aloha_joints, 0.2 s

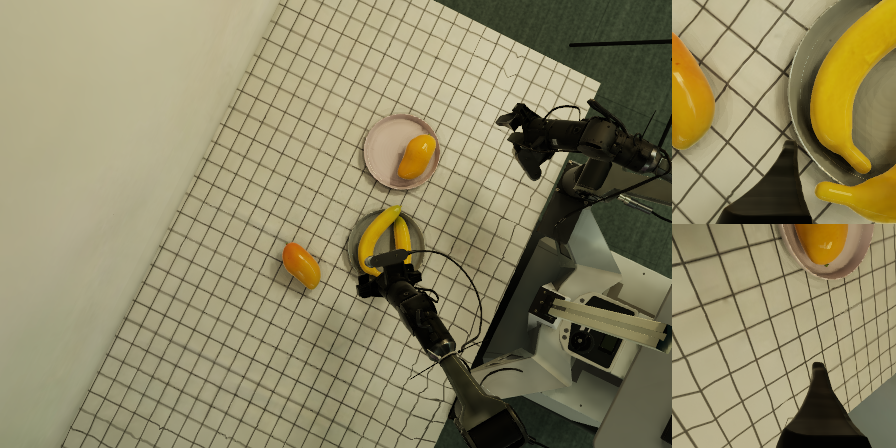R joints -2 49 -39 2 49 -75, 228 -290 190, 56 -2 -83, 80 -25 55, 46. L joints -36 94 -59 9 33 13, 335 102 90, 39 -18 -90, -76 -62 -20, 76. Camera 433 118 1435, 3 -5 -100, -90 -44 0
[-0.622, 1.649, -1.034, 0.150, 0.577, 0.230, 0.76, -0.027, 0.848, -0.685, 0.039, 0.854, -1.311, 0.46]

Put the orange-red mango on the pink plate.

[-0.500, 1.707, -1.127, 0.033, 0.593, 0.238, 0.90, -0.027, 0.848, -0.685, 0.039, 0.854, -1.311, 0.46]
